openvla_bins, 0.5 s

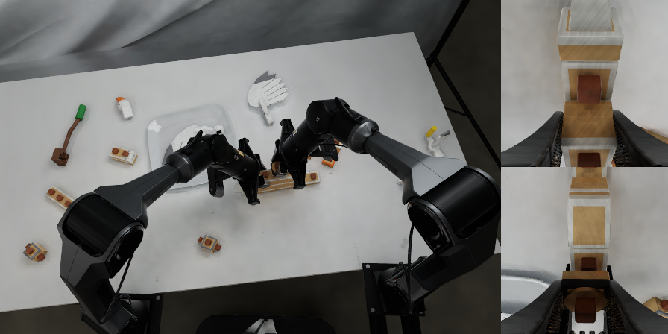R 68 -1 785, -34 42 84, 14 91 -39, 31. L 31 28 831, 52 28 81, -16 -90 41, 31. Camera 840, -6 -40 -92

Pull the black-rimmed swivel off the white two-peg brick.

128 130 128 127 128 128 0 130 123 124 131 129 127 0
